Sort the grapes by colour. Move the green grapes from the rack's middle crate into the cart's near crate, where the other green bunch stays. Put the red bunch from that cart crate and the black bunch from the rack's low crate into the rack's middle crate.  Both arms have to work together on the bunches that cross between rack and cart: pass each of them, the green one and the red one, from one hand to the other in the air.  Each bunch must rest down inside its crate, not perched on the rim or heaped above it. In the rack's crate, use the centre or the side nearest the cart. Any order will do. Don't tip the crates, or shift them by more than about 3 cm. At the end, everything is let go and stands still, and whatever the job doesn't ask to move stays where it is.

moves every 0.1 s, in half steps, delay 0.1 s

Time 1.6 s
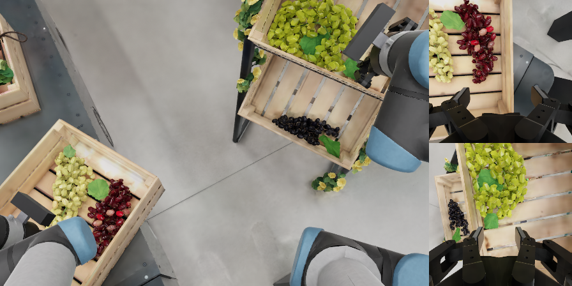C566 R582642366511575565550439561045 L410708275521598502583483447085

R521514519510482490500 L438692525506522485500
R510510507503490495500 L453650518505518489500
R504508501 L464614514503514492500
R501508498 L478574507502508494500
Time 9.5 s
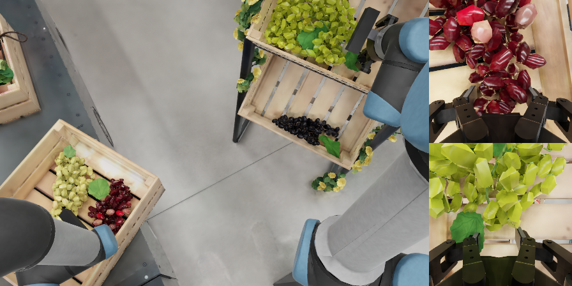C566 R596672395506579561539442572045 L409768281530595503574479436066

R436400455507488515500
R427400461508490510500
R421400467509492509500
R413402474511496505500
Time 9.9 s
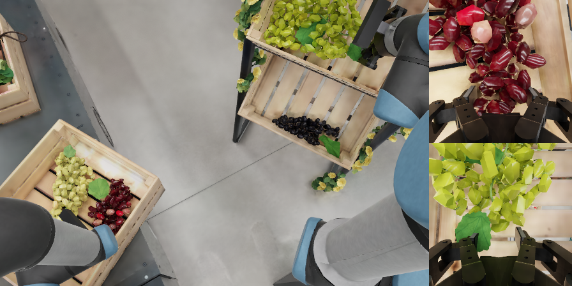C566 R592660389501578563539441571045 L409768281530595503574479436066

R407406479512498504500
R399412488514500500500
R395420493516500499500
R386434496514500498500
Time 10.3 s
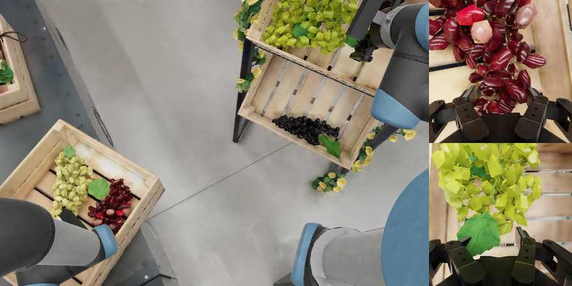C566 R583647387501574568539437567045 L409768281530595503574479436066

R376446499512500496500
R368466500508500499500
R361480500507500500500
R367494502
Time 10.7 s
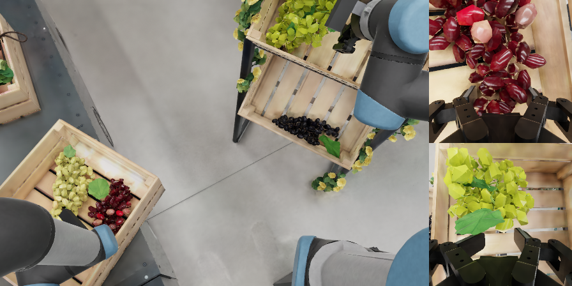C566 R571639387503569572538433563045 L409768281530595503574479436066

R377498504506500499500
R399502505
R417504508
R448502501
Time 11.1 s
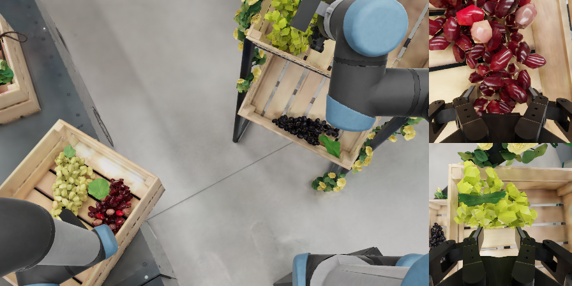C566 R556638387503568574538431562045 L409768281530595503574479436066

R475498494
R507490476502500501500
R533482460
R551476445504500501500
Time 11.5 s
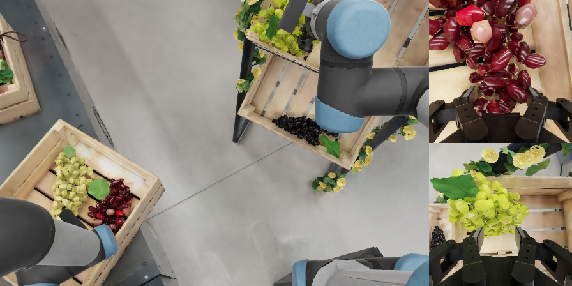C566 R552638386503567574538431561045 L409768281530595503574479436066

R561474438
R555478443
R545482453
R530490467
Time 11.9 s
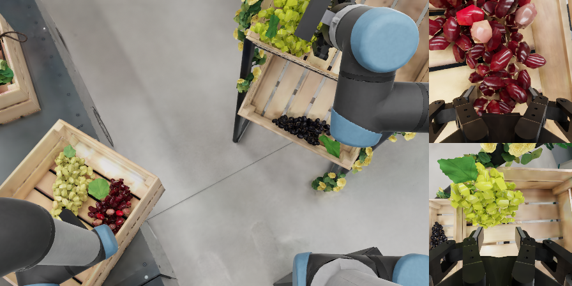C566 R560634379503566575538429560045 L409768281530595503574479436066

R518496481
R510500490
R503502495
R502502497
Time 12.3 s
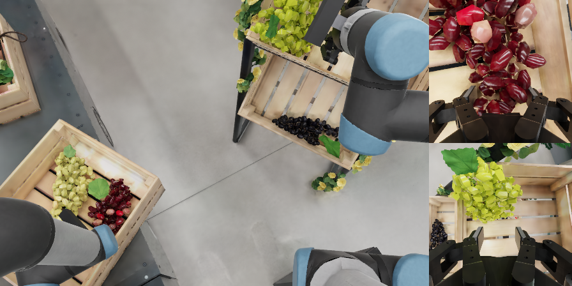C566 R562633377503565576538429559045 L409768281530595503574479436065

hold
hold
hold
hold
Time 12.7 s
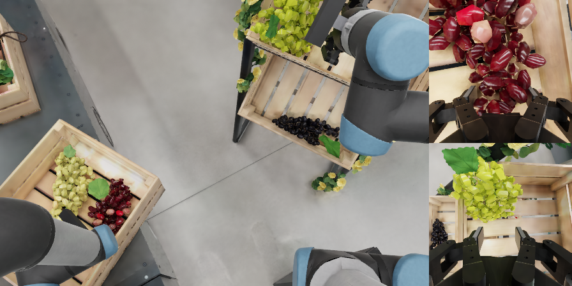C566 R562633376503566575538429560045 L409768281530595503574479436065

hold
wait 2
R490506498499502504540 L500488500
R480512493499502509540 L499476502
R452526481495506518540 L496446502
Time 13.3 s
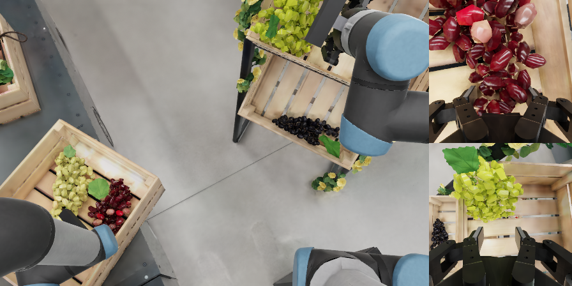C566 R562633376503566575539430560045 L409768281530595502574479436065

R429540470491510528540 L494418505
R391560453485514543530 L492384511500506500490
R363576441479518554515 L492358514500510500490
R340590432475516560500 L495326521500516500490
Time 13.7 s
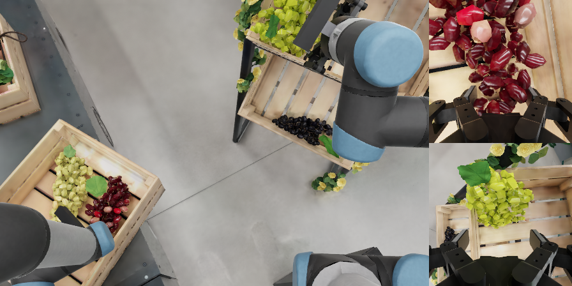C566 R552639372497569572550438561085 L408758281530595502573478436065

R324598428471512563500 L501300527498520499490
R321598431468498553500 L520292548498526499490
R325596436465484544500 L541292567498532499490
R342586450466460525500 L573312595498538499490
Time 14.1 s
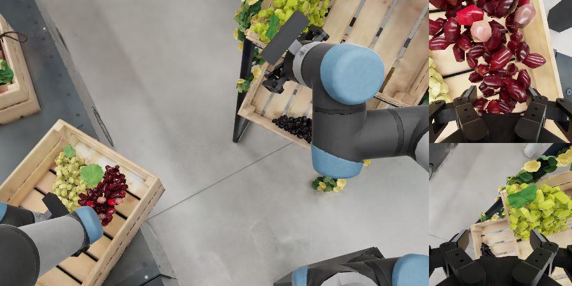C566 R534649365484574565564458564085 L409738284531595499568477431065

R357578464465440508500 L596334618498542499490
R382564481471420489500 L617360636497546498490
R400552493474404474500 L633380649497546498490
R417542503478394465500 L641394655497548498490
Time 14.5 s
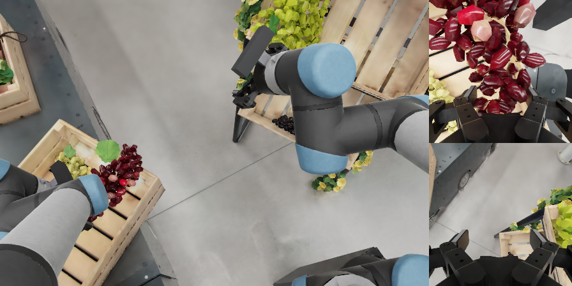C566 R517659360467581548550471582085 L419718297531595492556475421065

R428536508480390462500 L647402659497548498490
R433534512481386457500 L649406660498548496490
R438532512481384457500 L649406660498548496490
R439530514482384456500 L639416646500544497490
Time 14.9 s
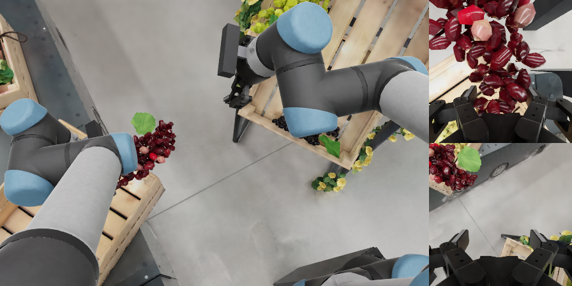C566 R508664361465590525504475597085 L436707316530594484539473412065

R441530515482384456500 L627424633498540499490
R441530515482384456500 L600442604498530499490
R442530516482384456500 L576454580498524499490
R448528515483396461500 L549470552498514499490
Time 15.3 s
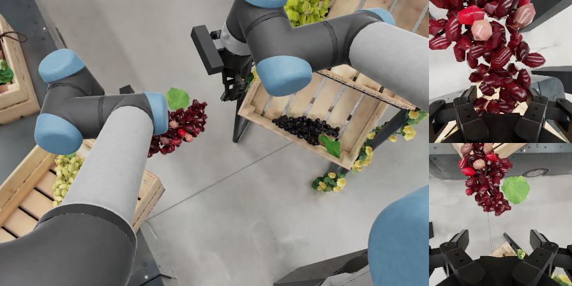C566 R501668363476597503455486588085 L451698332528594479524472407065

R454524514485406465500 L530482531500510500490
R463518511488426472500 L515488518
R471514509490444479500 L506492509
R479510505495464487500 L504494505
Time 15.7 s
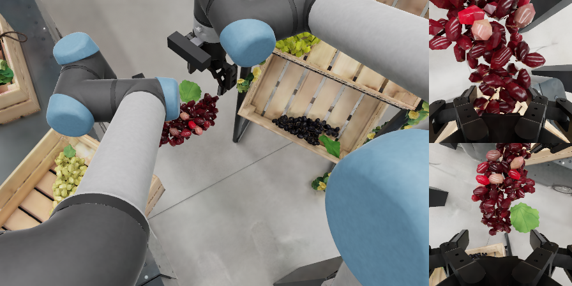C566 R495671364492599490423501564085 L456696337527594477519471406065

R487506505496478492500 L500496503
R490504503498488496500
R493502503500494497500
R496500502
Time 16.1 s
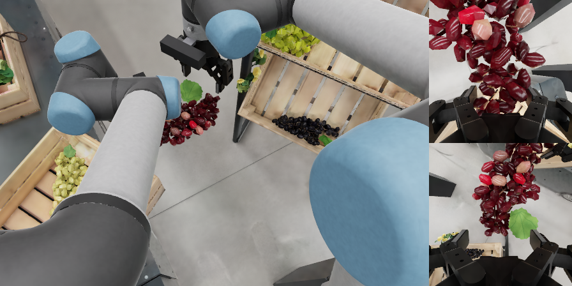C566 R494672365498599487416505554085 L456695337526594477518472406065

hold
hold
hold
hold
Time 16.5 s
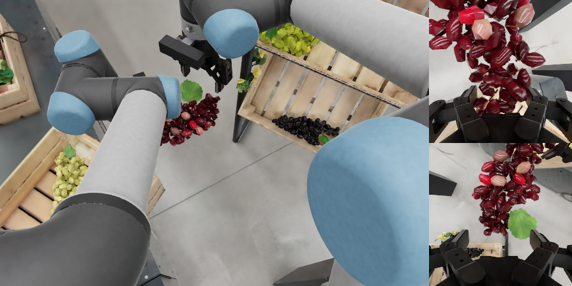C566 R493672365499599487416506553085 L456695337526594477518472406065

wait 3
R502514497499502504500
R506526495500504507500
R515564486499508516500
R521598480498510523500
R519628477497510525500
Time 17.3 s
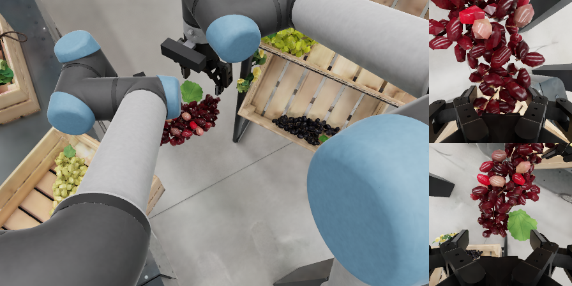C566 R494675364496599487416504555085 L456695337526594477518472406065

R514648473497510522500
R504646473499506516500
R497640476498504510500
R495614479498502506500
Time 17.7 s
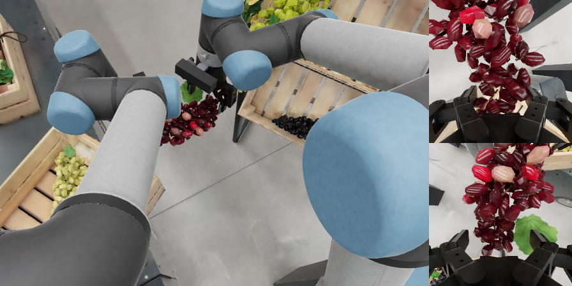C566 R495691362486598487418496558085 L456695337526594477518472406065

R494592484
R496562488
R497540490
R499522494500502500460
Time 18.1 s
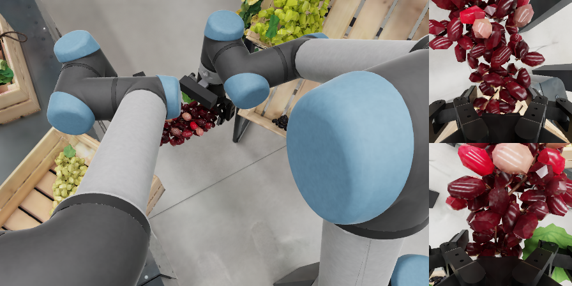C566 R494703360484598486419495558085 L456695337526594477518472406065

R499512494500502500460
R500506497500502500460
R501502496
R501502498500500500460
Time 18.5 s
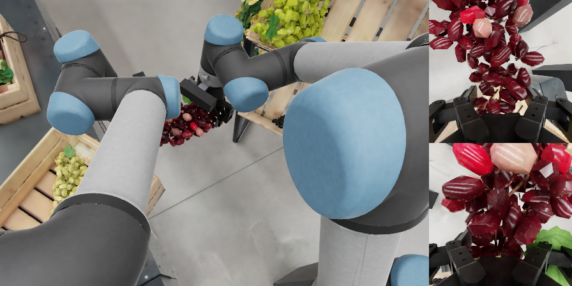C566 R494705359484598487419495558069 L456695337526594477519472406065

R500500500500500500460
R500500500500500500460
R500498500500500500460
hold
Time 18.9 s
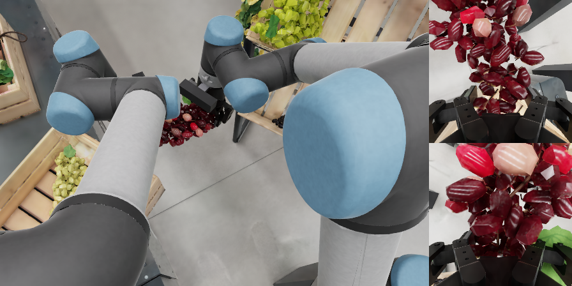C566 R494705359484598487419495559063 L456695337526594477519472406065

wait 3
L503500500500500500521
L503500500500500500521
L502498501500500500521
L502498501500500500521
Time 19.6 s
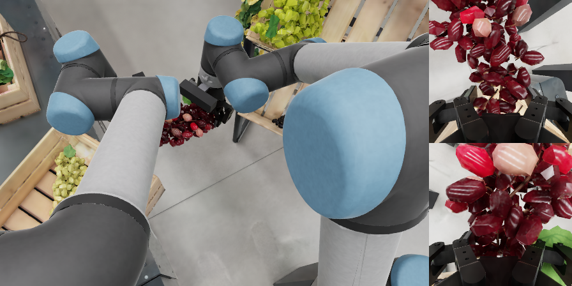C566 R494705359485598486419495559063 L456695337526594477518472406065

L499488504500500500521
L495476507500500500507
R508492496500504503490 L485448514500498500500
R517484493500506507490 L475420522499496502500
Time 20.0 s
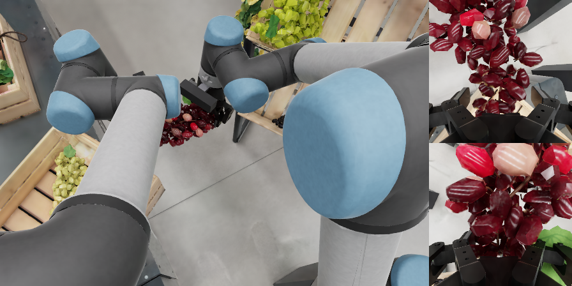C566 R494705359484598486419495559063 L456694337527594477518471406085

R544462479500518514490 L466408525497486508500
R569442470499530519490 L460402526495474514500
R602420452501548523490 L458418522493454524500
R630402437501562523490 L457434516490438535500
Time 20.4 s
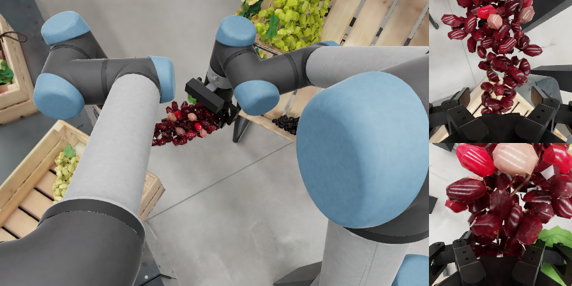C566 R499701357479597487423492564063 L453685340526594477523471407085

R651394420504576515490 L456448513488420545500
R663392407505586506490 L455456512486408551500
R671396395507594493490 L453460511484400557500
R674402387508600481490 L453462511483394559500
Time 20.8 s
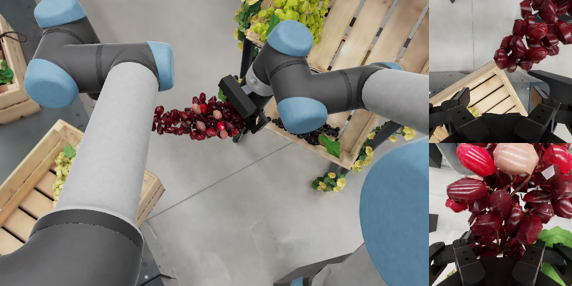C566 R516688348470595496446486583063 L449678341516596478555473421085

R676408381508606474490 L454462510482392561500
R678412378507608469490 L454464510484390562500
R681412380509612467490 L454464510484390562500
R683412384510614465490 L455468508482390561500
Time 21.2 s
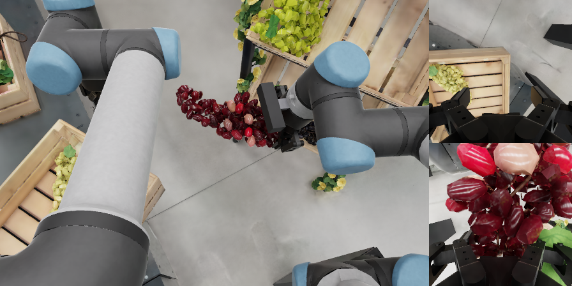C566 R537676335481598510484487598063 L444673342503597475588486455085

R681416419518616471490 L454468507482392561500
R677418453526616474490 L454470507482392561500
R662428520539614483490 L455470508481392562500
R650434575552610488490 L457470506481392562500
